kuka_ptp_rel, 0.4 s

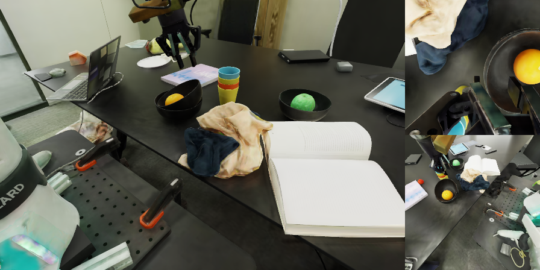R joints 2 12 18 -133 -33 144 24, 506 153 208, 15 -21 -97, -36 90 -25, 40. Camera 47 -307 419, 60 53 -60, 65 -76 -2

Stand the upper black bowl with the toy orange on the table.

PTP_REL {A1 0.45, A2 2.83, A3 -1.10, A4 0.96, A5 -2.57, A6 1.47, A7 1.91}
GRIP(40.3)
